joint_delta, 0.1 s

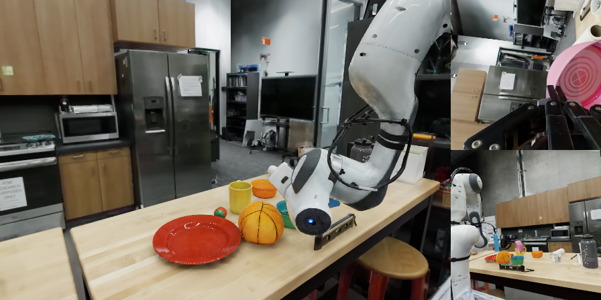R joints 14 4 15 -154 -106 94 64, 494 -7 194, 71 -70 2, -6 -9 -99, 2. Camera -27 660 459, 77 -59 -24, -60 -80 0

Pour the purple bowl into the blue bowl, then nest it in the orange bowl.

R462435461565585654460498
